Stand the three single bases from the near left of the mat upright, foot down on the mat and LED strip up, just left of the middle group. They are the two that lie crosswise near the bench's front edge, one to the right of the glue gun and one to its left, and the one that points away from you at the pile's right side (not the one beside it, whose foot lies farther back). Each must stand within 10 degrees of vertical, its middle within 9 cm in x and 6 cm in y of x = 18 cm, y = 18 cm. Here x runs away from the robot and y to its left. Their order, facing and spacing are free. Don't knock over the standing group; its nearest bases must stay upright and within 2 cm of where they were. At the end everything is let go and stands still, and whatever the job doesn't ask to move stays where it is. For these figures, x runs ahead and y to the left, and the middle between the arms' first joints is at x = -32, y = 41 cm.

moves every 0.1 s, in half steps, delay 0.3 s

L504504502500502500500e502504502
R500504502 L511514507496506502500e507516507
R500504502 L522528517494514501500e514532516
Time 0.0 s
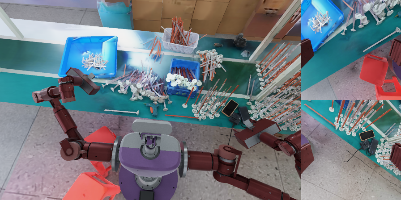C562 R625715331504582557585467541092e677706241 L419716399507584554574532441092e352716375

L534542524492522501500e520552520
L545558529488526501500e530568523
L555572534488530499500e536584524
L561584533486536496500e540600519
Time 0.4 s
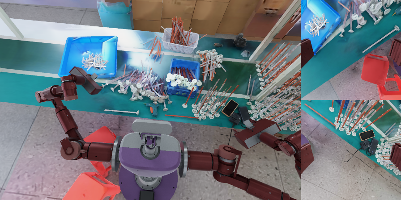C562 R625715331504582557585467541092e677706241 L423720402510585551568531434092e354721378

L565596531484538496500e545612513
L569610528485538494500e550624501
L570622522485538490500e552636488
L567628513487536489500e553640472
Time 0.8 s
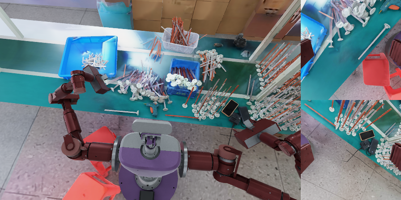C562 R625715331504582557585467541092e677706241 L436736410523589540548525416092e362739382

L566636505487532489500e553640456
L561638499487530487500e553634441
L554642488488528485500e552630425
L547642479487522487500e550620415
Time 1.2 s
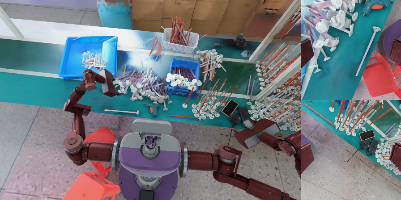C562 R625715331504582557585467541092e677706241 L449758414537590525526516405092e372764380

L541636470489518487500e546604410
L536628464489516489500e543590406
L528614463491514491500e538572412
L520600462493510491500e533558417
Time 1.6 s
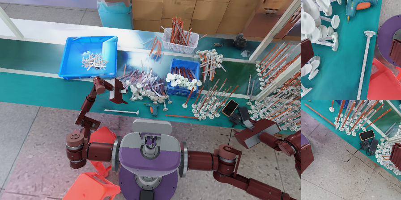C562 R625715331504582557585467541092e677706241 L462787413550586509505507400092e384792365

L514582463495506493500e524544428
L509560471494506495500e518528450
L504534482e511514473
L501512492e503504490
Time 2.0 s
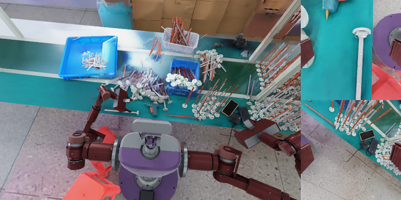C562 R625715331504582557585467541092e677706241 L469813405557582498493502400092e393809345

hold
hold
hold
hold
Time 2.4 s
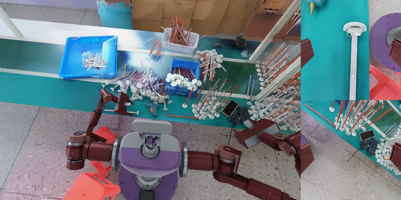C562 R625715331504582557585467541092e677706241 L470820402558581495491501400092e395812339

L496512500500500500479
L496524500500502500479
L496520498500502500494
L496520498500502500478
L496526498498504500478
L496518498498502502493
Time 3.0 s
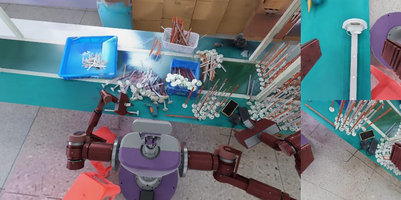C562 R625715331504582557585467541092e677706241 L470822402559581495491501400073e394813338

L496516498500502500477
L494524497500504500478
L496526500500502500493
L498524500
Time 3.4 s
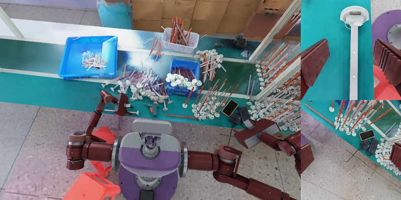C562 R625715331504582557585467541092e677706241 L469827401558581494489501401045e393813336

L500514498500498500468
L500504500498498500469
L500500500500500500491
L500500500500500502492
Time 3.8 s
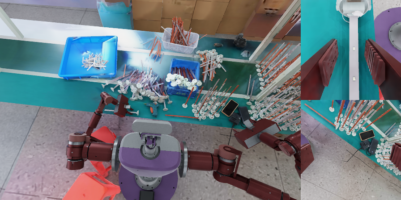C562 R625715331504582557585467541092e677706241 L468831401559581493488501401020e392814333

L498500500500500502492
L511466489
L524434479
L537422474
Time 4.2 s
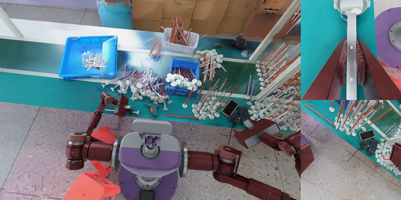C562 R625715331504582557585467541092e677706241 L468832401559581494488501401009e393814334

L542422468
L549422461
L555424456
L533456475
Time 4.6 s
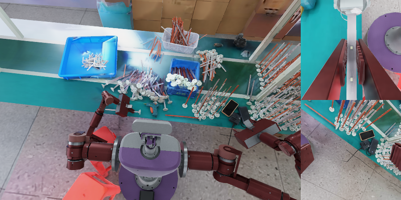C562 R625715331504582557585467541092e677706241 L474819396558581494489500401009e397813338

L509488495
hold
hold
hold
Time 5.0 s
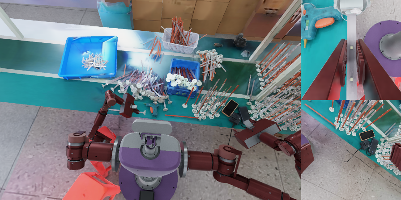C562 R625715331504582557585467541092e677706241 L483806390558581494488501401009e404811343

L506500503500502500492e500498502
L521496506506506501492e505494513
L543490513514510502492e511488525
L565486517520516502492e518480538
L584484521526520503492e523472549
L600482523532524505492e528462557
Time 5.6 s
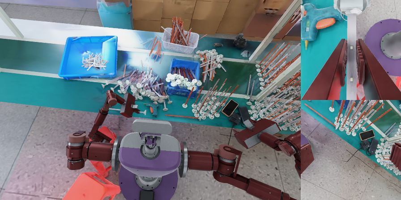C562 R625715331504582557585467541092e677706241 L485806391557582494485504401009e405810345

L610482522538528506492e533454564
L617484519541530509492e537446566
L621488517547532511492e541438569
L623492516553536512492e545430567
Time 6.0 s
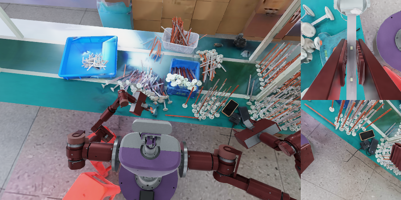C562 R625715331504582557585467541092e677706241 L505803395555584502468523408009e411803356

L621498515555540514492e547422566
L615506517556540518492e550416562
L607512518560540521492e550412556
L596520523562544521492e549412548
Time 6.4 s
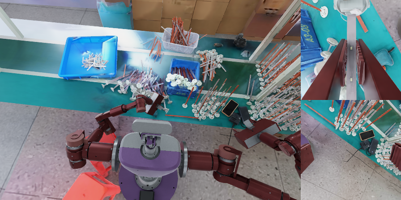C562 R625715331504582557585467541092e677706241 L531802398551584520444550434009e419790370

L583526529562544523492e546412539
L569528536561542527492e547412531
L556528542559540527492e546416525
L543528547555538528492e540420519
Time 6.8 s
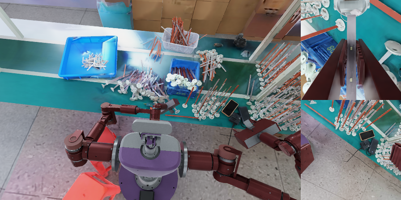C562 R625715331504582557585467541092e677706241 L554806402548578541421559482009e430771381

L531528552551536530492e537426514
L520524555547534527492e531434509
L510520553541530527492e526442505
L504514551536524524492e524452503
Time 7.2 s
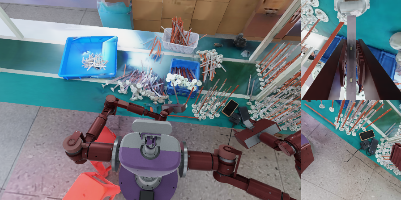C562 R625715331504582557585467541092e677706241 L565813411548566558412537530009e439754386

L503510545528518519492e520462500
L500508532519514514492e514472500
L500502518511508507492e506484501
L499500508e502494500
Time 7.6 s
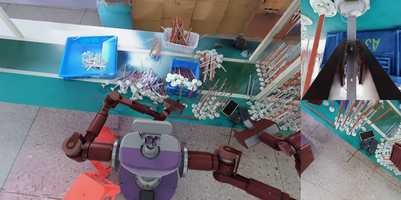C562 R625715331504582557585467541092e677706241 L567818422549557566417508555009e445743387

hold
hold
hold
hold
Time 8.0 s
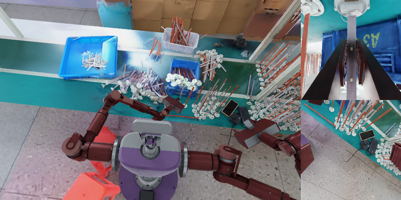C562 R625715331504582557585467541092e677706241 L567818426550555567420500560009e446740387

L500502500
L500504500
L500504500
L500504500
L500506500e492526499
L500506500e490530499
L498508498
L498506500
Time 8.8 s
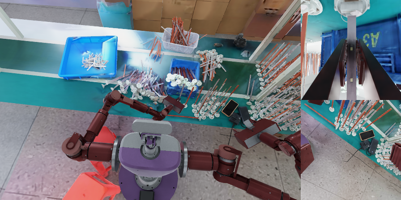C562 R625715331504582557585467541092e677706241 L567818426550554567420500560009e446739387

L500504500
L500506500
L500506500e494522497
L500506500e492526497
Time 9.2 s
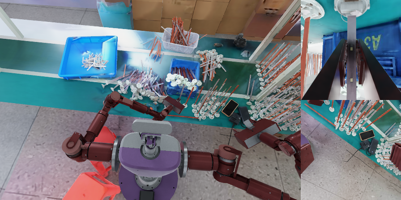C562 R625715331504582557585467541092e677706241 L568820426550554567420500560009e445744387

L498506500
L498506500
L500506500
L500506500
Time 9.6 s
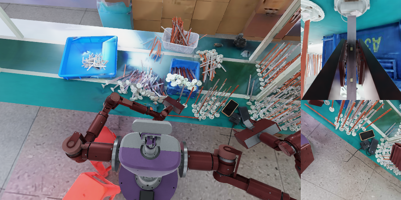C562 R625715331504582557585467541092e677706241 L568821426551554567420500560009e445747387

L500506500e494520497
L500504500e494522495
L500508498
L500506500
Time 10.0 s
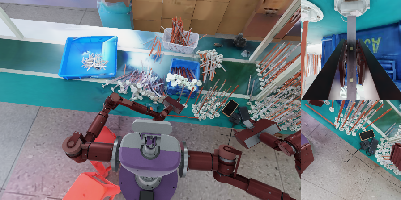C562 R625715331504582557585467541092e677706241 L568821426551554567420500560009e444747386

L500500500
hold
hold
hold
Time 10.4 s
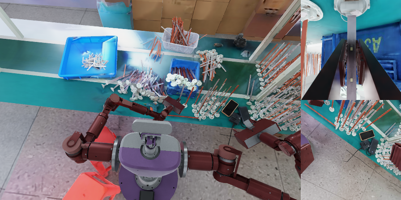C562 R625715331504582557585467541092e677706241 L568821426551553568420500560009e444750386

L500502500500500500522
L500500500500500500522
L500500500500500500508
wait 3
L488474483
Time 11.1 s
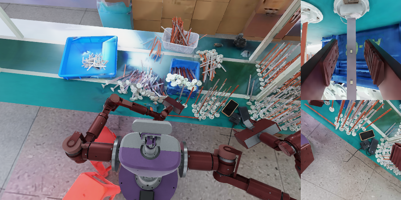C562 R625715331504582557585467541092e677706241 L568822426550554568420500560030e444750386

L474450463
L470442459500500500516
L468442462500500500516
L482468478
L496492496
hold
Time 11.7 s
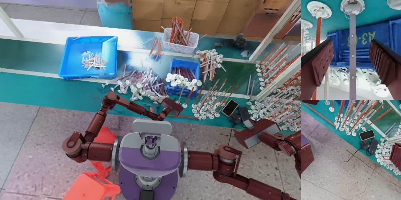C562 R625715331504582557585467541092e677706241 L563813419550554567420500560044e440746388

hold
L502500498494496495500e500504498
L511506491481488486500e503518494
L524512481462478476500e507534489
L536516470444468464500e510550483
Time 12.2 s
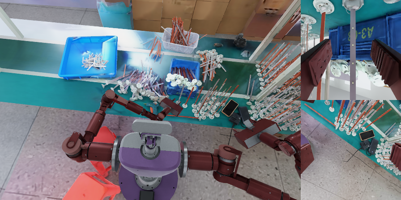C562 R625715331504582557585467541092e677706241 L561810417551554567420501560046e438745389

L540520462428458456500e511562477
L545524453415448452500e513570471
L548526445405442451500e514576463
L549524441399440453500e513580459
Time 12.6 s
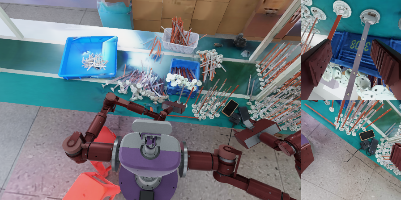C562 R625715331504582557585467541092e677706241 L567812413551564557414536536046e439753387

L545520441394438454500e511578455
L541516442394440460500e509574451
L536514450399444467500e511568451
L533508457408450474500e511558453
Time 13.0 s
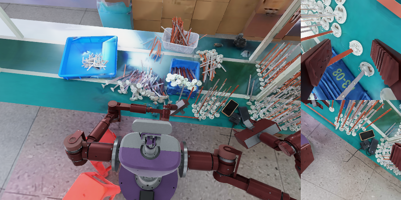C562 R625715331504582557585467541092e677706241 L577817402558576528436564458046e442768379

L524506466422460479500e509546459
L517504476441470485500e506536466
L509502487467484492500e504520480
L505500494488496497500e501506492
